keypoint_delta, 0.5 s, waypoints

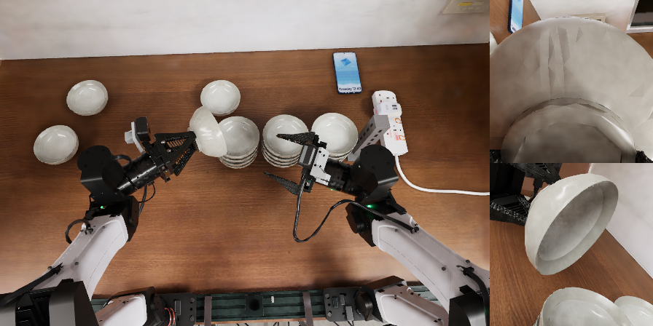R 57 567 233, -93 6 37, 33 -31 89, 76. L -123 578 269, 80 10 60, 13 -99 -1, 56. Camera 793, -1 93 36, 100 1 0

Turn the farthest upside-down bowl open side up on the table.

R521492511503456432469520460 L541490523524521444544439440
